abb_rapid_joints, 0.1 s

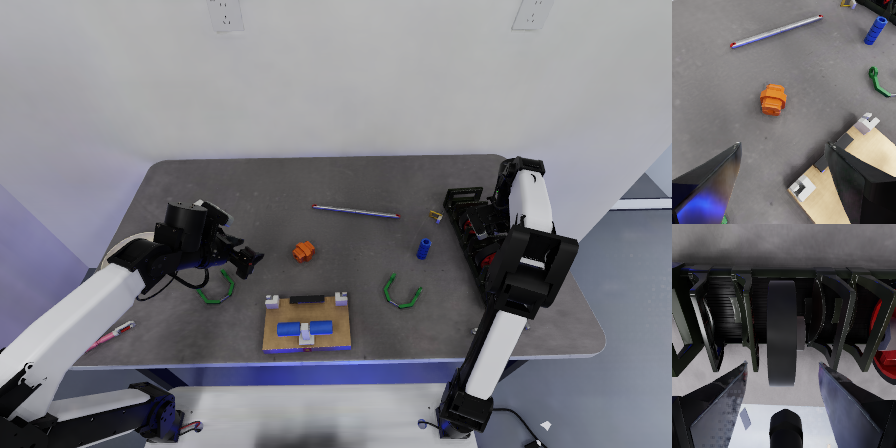R joints -19 116 107 -73 12 -115, 381 -484 141, 3 -25 -97, 100 7 1, 50. L joints -22 68 59 -35 13 9, 302 132 224, 55 -49 -68, -63 -78 5, 63. Camera -126 -53 815, 64 -1 -76, -1 -100 0
T_ROB_R: MoveAbsJ [-19.1,115.5,107.1,-73.4,11.8,-115.5], vmax, fine, tool0;
T_ROB_R: g_MoveTo 50.1;
T_ROB_L: MoveAbsJ [-22.4,67.7,59.1,-34.8,13.4,9.2], vmax, fine, tool0;
T_ROB_L: g_MoveTo 62.6;

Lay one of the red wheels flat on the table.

T_ROB_R: MoveAbsJ [-19.8,116.3,105.5,-71.3,10.9,-116.6], vmax, fine, tool0;
T_ROB_R: g_MoveTo 49.7;
T_ROB_L: g_MoveTo 63.7;
